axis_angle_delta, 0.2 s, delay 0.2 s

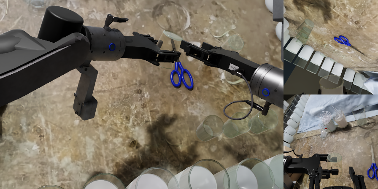R 447 -294 259, 71 45 -55, 15 -85 -50, 60. L 476 -249 201, 16 -85 -50, 81 40 -43, 46. Camera 142 2 864, 33 -25 -91, -17 -96 21

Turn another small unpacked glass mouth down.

right position: 0.1 0.1 -0.3; rotation: -0.32 0.89 0.32 0.1; gripper: 6.1
left position: -0.1 0.0 0.2; rotation: 0.15 -0.85 -0.51 45.4; gripper: 0.0
